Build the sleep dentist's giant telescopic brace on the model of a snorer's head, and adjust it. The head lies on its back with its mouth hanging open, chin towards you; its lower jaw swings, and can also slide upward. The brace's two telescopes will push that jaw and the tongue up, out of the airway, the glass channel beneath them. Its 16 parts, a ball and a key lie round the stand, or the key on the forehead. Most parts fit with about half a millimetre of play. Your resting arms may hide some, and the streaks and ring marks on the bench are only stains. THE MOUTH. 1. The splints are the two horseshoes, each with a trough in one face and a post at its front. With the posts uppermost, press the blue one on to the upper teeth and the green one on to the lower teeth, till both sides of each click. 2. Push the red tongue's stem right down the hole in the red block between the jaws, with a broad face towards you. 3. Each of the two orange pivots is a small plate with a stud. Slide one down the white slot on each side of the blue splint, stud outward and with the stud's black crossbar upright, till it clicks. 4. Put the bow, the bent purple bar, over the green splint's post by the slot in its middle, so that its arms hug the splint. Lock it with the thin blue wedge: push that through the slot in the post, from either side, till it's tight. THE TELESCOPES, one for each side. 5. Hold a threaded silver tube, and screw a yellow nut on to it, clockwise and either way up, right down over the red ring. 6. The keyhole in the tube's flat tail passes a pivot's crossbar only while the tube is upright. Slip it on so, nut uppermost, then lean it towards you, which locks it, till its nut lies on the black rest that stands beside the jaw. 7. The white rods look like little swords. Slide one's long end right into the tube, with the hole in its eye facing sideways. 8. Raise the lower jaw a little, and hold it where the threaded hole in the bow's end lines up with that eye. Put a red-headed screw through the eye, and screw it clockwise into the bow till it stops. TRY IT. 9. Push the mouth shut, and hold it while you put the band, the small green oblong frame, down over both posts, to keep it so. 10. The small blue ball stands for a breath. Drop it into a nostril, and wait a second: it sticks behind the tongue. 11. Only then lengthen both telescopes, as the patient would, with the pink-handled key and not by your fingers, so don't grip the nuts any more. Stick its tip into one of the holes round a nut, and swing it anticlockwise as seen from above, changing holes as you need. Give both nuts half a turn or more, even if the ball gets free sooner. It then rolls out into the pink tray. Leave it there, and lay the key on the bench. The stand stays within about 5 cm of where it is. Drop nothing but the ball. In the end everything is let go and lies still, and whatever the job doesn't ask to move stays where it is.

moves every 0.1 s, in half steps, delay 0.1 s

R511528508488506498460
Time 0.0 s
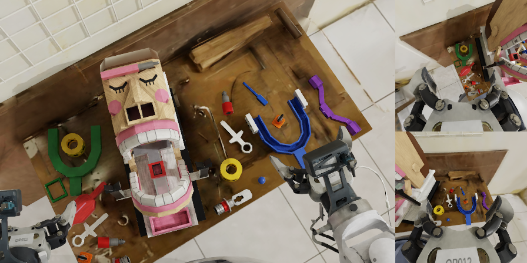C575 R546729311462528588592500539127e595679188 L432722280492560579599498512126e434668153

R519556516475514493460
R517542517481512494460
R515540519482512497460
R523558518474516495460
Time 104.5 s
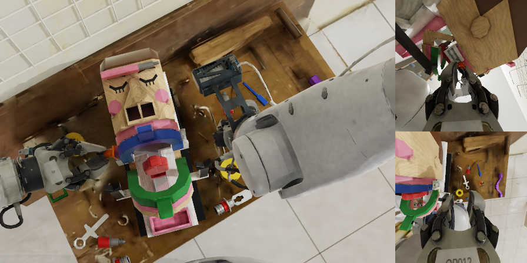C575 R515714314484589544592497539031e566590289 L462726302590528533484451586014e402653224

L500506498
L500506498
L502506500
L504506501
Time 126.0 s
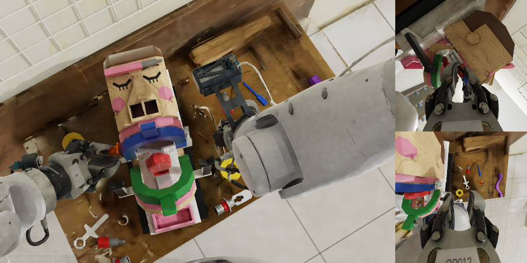C575 R515714314484589544592497539032e566590289 L463726303558562553483446582014e392645212

L506508499
L509508496
L507510495
L507514495
L507516495
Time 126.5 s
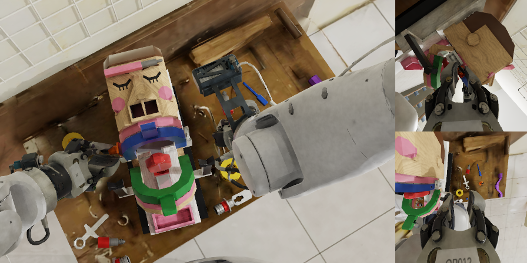C575 R515714314484589544592497539032e566590289 L463727303557562553483446582014e392645213

L507516495
L507516495
L507514495
L505514493
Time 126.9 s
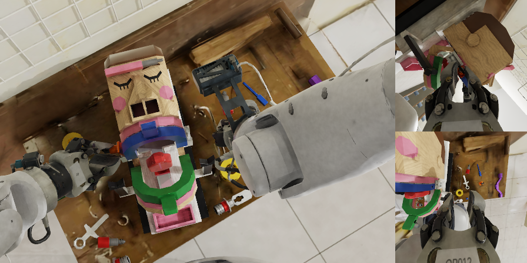C575 R515714314484589544592497539032e566590289 L463727304558561554483445582014e392646213

L503514492
L503514492
L503514492
L503514492
L503514492
L503514492
L503514492
L503514492
L503514492
L503514492
L505508493
L505500493
L505494493500502502490
L507488495
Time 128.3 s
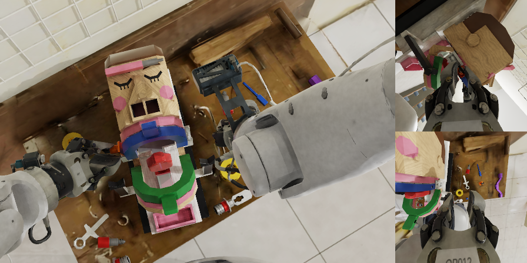C575 R515714314484589544592497539032e566590289 L463727304557562553483445582014e392646213

L507490497
L504494499
L504498499
L504498499
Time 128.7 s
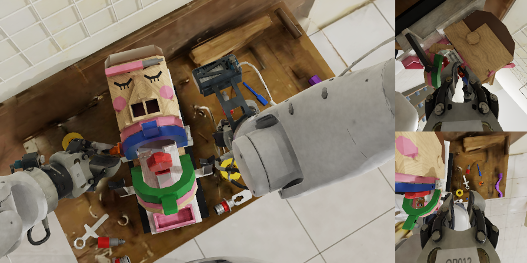C575 R515714314484589544592497539032e566590289 L463726303557563553484445582014e392645212

L504498499
L504498499
L506498501
L504498501
L504498499
L504498499
L504498501
L506498501
L506498501
L506502501
L508504503
L508506501
L508508499
L506506499
L504506499
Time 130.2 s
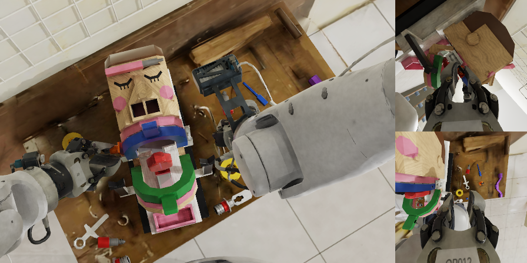C575 R515714314484589544592497539032e566590289 L463726304557562553484445582014e392645213

L506506501
L508506501
L508506499
L511504498
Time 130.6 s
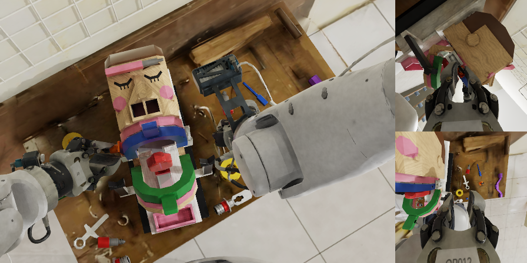C575 R515714314484589544592497539032e566590289 L463727304557562553483445582014e392646213

L509508496
L509512496
L507514495
L507516493
L507516493
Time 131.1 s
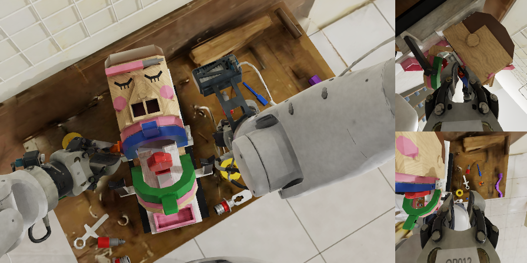C575 R515714314484589544592497539032e566590289 L463727304558562554483445582014e392646213

L505514493
L506514491
L506514491
L506514491
L506514491
L506514491
L506514491
L506514491
L506514491
L506514491
L506514491
L506514491
L506508491
L506500491
L505494493500500502490
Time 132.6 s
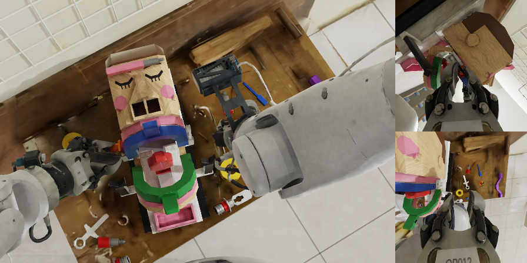C575 R515714314484589544592497539032e566590289 L464727304557562554483444581014e392646213

L505488495
L505490497
L504494499
L504498501
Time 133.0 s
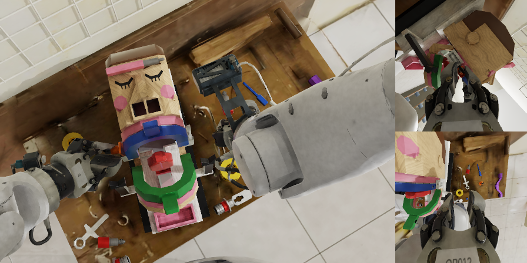C575 R515714314484589544592497539032e566590289 L464726303557562554484444582014e392645213

L504498501
L504498501
L504498501
L504498501
L504498501
L504498501
L504498501
L504498501
L504498501
L504498501
L506502499
L506504499
L506506499
L507508497
L507508497
L504508499
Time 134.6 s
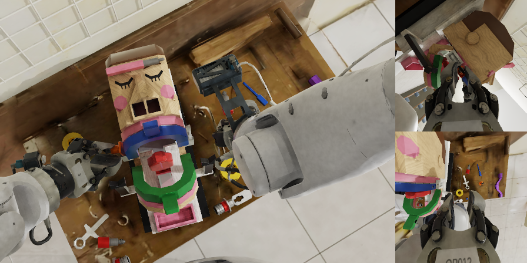C575 R515714314484589544592497539032e566590289 L464726304557562554483444581014e392645213

L504508499
L506506499
L509506498
L511506496
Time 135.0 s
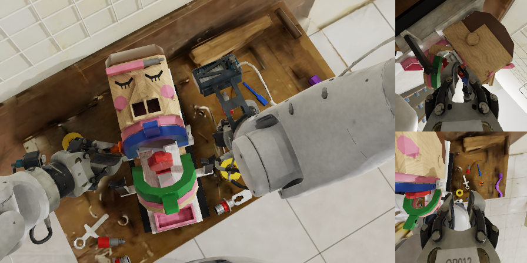C575 R515714314484589544592497539032e566590289 L464726304557562554483444581014e392646213

L509510496
L507512497
L507514495
L505516495
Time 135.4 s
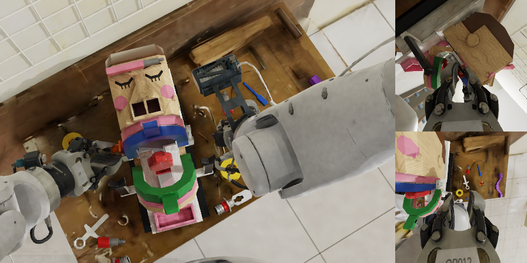C575 R515714314484589544592497539032e566590289 L464727304557562554483444581014e392646213

L505516495
L505516493
L503514492
L503514492
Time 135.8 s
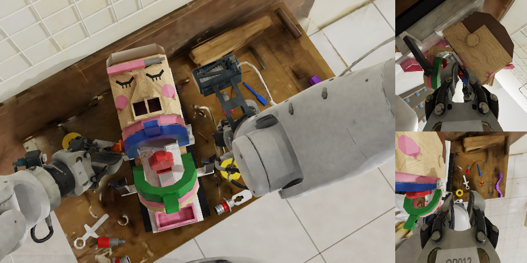C575 R515714314484589544592497539032e566590289 L464727305557561555483444581014e393646213

L503514492
L503514492
L503514492
L503514492
L503514492
L503514492
L503514492
L503514492
L503514492
L503508492
L503500492
L505494493
L505488495
L505490497
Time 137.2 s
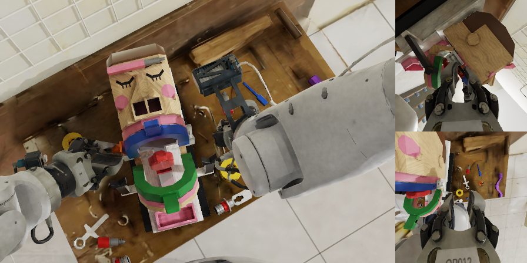C575 R515714314484589544592497539032e566590289 L464727304557562554484444581014e392646213

L504494499
L504498501
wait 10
L502500502
L502504502
L502506502
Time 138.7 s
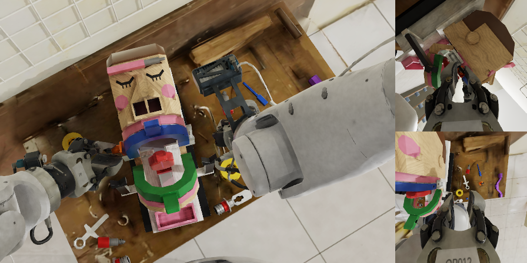C575 R515714314484589544592497539032e566590289 L464726304557562554484444582014e392645213

L502508500
L500508500
L500506500
L500506500
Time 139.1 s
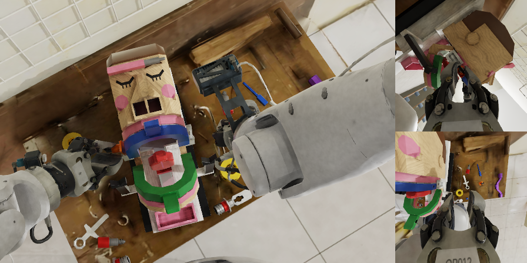C575 R515714314484589544592497539032e566590289 L464726304557562554484444581014e392646213

L502508502
L504508501
L504506499
L505508497
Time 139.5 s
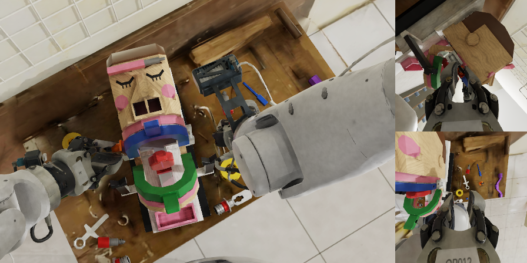C575 R515714314484589544592497539032e566590289 L464727304557562554483444581014e393646213

L505512497
L505516497
L505518495
L505516493
L503514492
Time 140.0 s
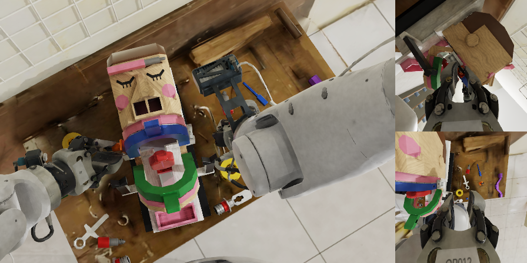C575 R515714314484589544592497539032e566590289 L464727305557561555483443581014e393646214

L503514492
L503514492
L503514492
L503514492
L503514492
L503514492
L503514492
L503514492
L503514492
L503514492
L503514492
L503508492
L503500492
L503494492
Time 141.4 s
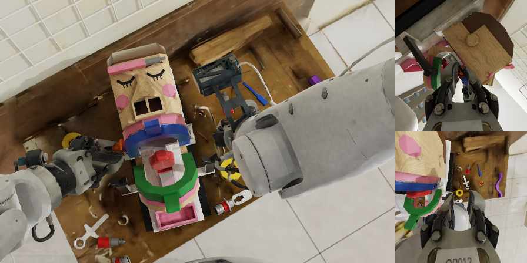C575 R515714314484589544592497539032e566590289 L464727305557562555483444581014e393646213

L503488494
L503490496
L502496498
L502498500
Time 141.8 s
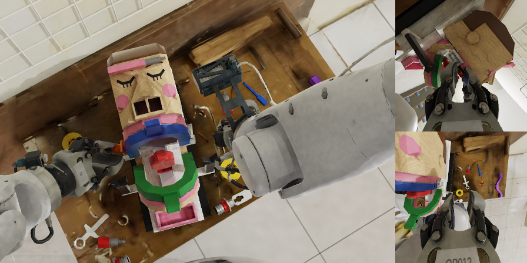C575 R515714314484589544592497539032e566590289 L465726304557562554484444582014e392645213

hold
L475496493501502504490
L448494486503502507490
L446510486509506520490
L457530490513512531490
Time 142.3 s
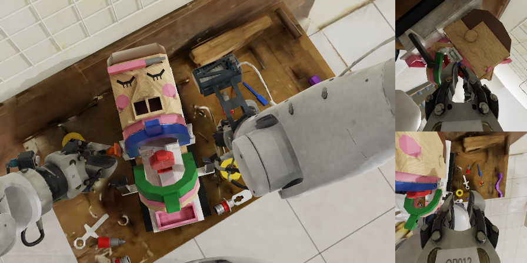C575 R515714314484589544592497539032e566590289 L461724302557562554488442580014e390643211

L477534490515514531490
L479536492515514531490
L484536489513514531490
L483534493515514531490
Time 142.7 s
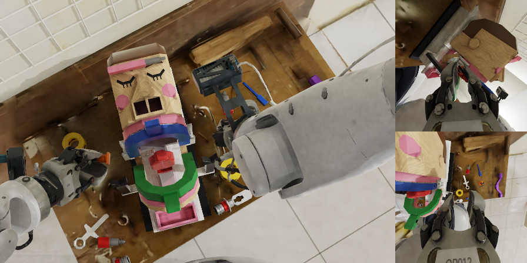C575 R515714314484589544592497539032e566590289 L457729301549568555510433574014e390642211

L483532493515514531490
L483534491514514533490e505512497
L483534491514514533490e507514497
L484534489513512531490
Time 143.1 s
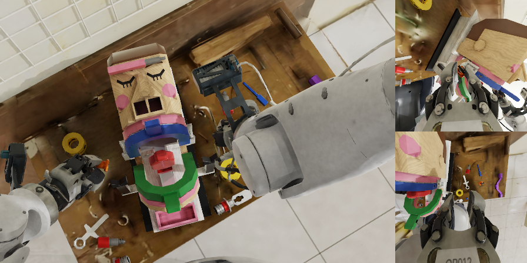C575 R515714314484589544592497539032e566590289 L455734299540571558533430563014e391643212

L483534491513514531490
L484536489513514531490
L481534492515514531490
L479536490515514531490
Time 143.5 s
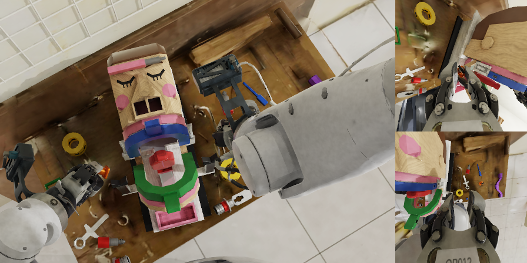C575 R515714314484589544592497539032e566590289 L454739298532572561554433551014e392645213

L479536490514514533490
L479536490514514533490
L481534490515516531490
L482534489515514531490
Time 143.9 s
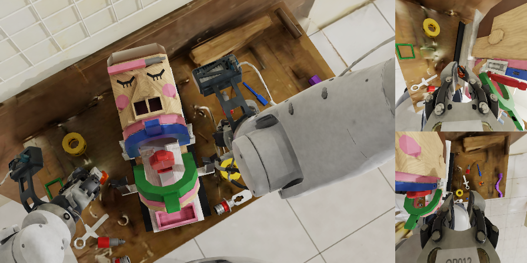C575 R515714314484589544592497539032e566590289 L452745297523571567575443534014e394648215

L480536488514514533490e513522498
L484536487514516533490
L480536488515514531490
L481532490515514531490
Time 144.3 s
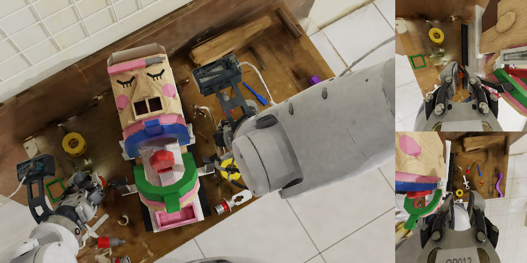C575 R515714314484589544592497539032e566590289 L451750296516567573589458519014e397652216

L480536488512514533490
L484534489515514531490
L482534489515516531490
L482534487514516533490
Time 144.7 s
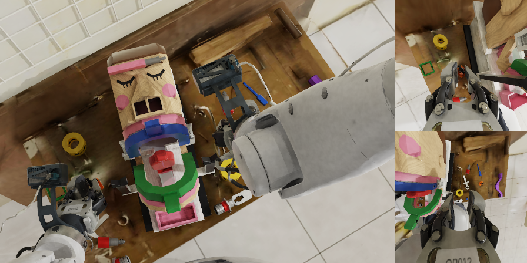C575 R515714314484589544592497539032e566590289 L449755295511562577596474507014e400655217

L482536489514516533490
L484538487515516531490
L484544489510510522490e530534491
L487546492506506513490e530534489
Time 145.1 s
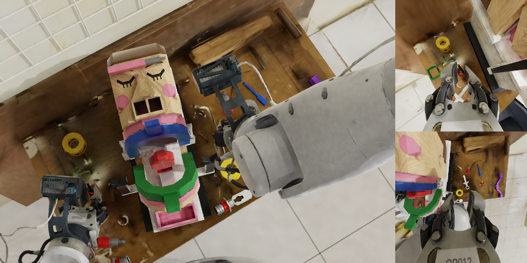C575 R515714314484589544592497539032e566590289 L448761293508556582600494494014e405660219

L489540496504502509490
L488530500504502509490
L490520498503502507490
L490516498
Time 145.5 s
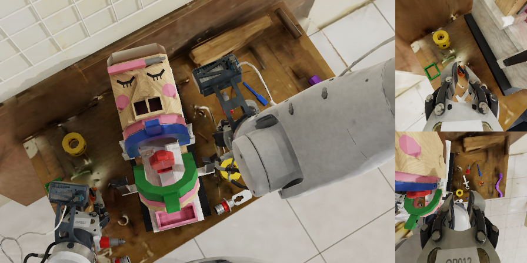C575 R515714314484589544592497539032e566590289 L447768293507555583600500492014e410665218

L492516499
L492518497
L492516499
L490516498
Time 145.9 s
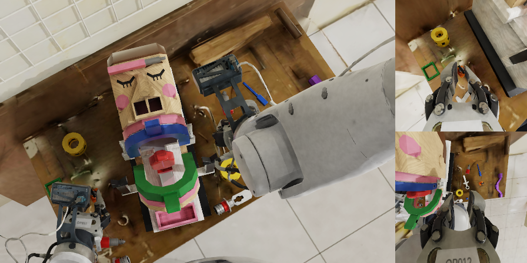C575 R515714314484589544592497539032e566590289 L447771292507555583600500491014e413667218

L490514498
L490510498
L492504501
L492500501
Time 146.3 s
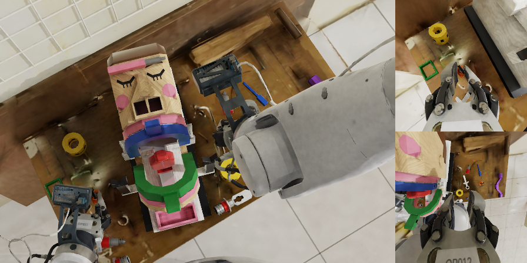C575 R515714314484589544592497539032e566590289 L447773292507555583600501491014e414668218

L492500501
L492500501
L492500501
L492500501
L492500501
L494500499
L496500499
hold
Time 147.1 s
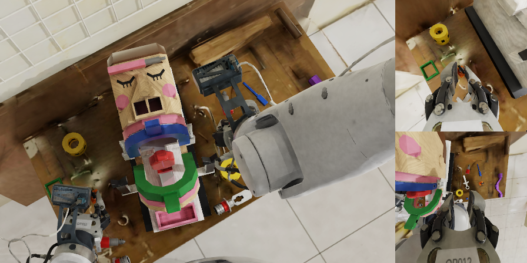C575 R515714314484589544592497539032e566590289 L447773292507555584600501491014e414668218

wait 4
L498500500500500500515
L498500500500500500515
L498500500500500500512
hold
hold
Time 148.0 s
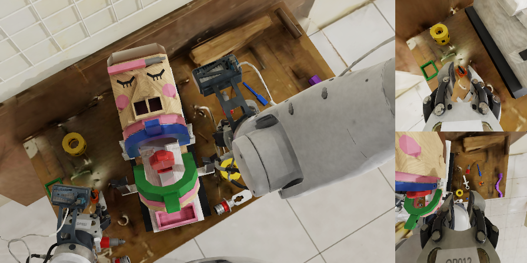C575 R515714314484589544592497539032e566590289 L446773292507554584600501491027e414668218

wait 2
L495478473498496498500
L490456445494494497500
L474448453485486493500
L464446477477478490500
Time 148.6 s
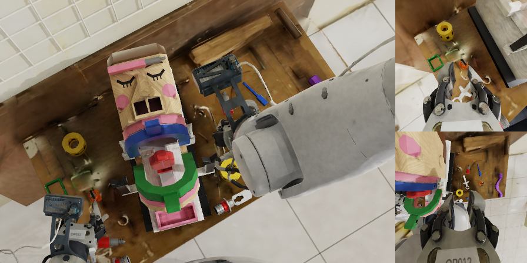C575 R515714314484589544592497539032e566590289 L444768285504557582600500495027e407664215

L469448500476474489500
L482454509475474491500
L498466512475476491500
L501474514475476491500
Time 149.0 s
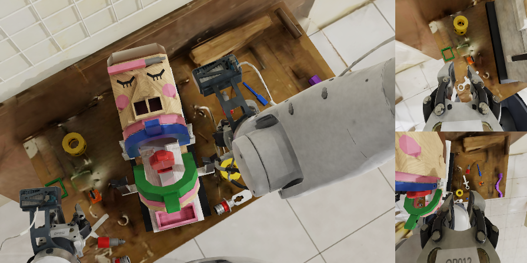C575 R515714314484589544592497539032e566590289 L437760283493572569599495514027e399655214

L514486515475476493500
L519494516475476493500
L534506516475478493500
L534512516478480496500
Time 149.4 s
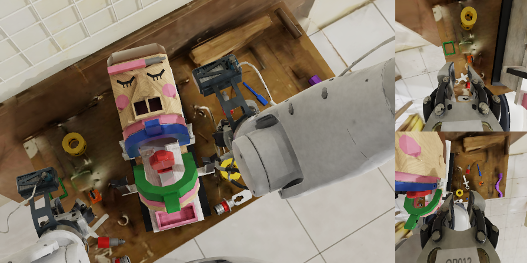C575 R515714314484589544592497539032e566590289 L439760284486585551594496533027e399654218

L526510513486486497500
L521510510490490498500
L515512505490492498500
L518510503492492497500
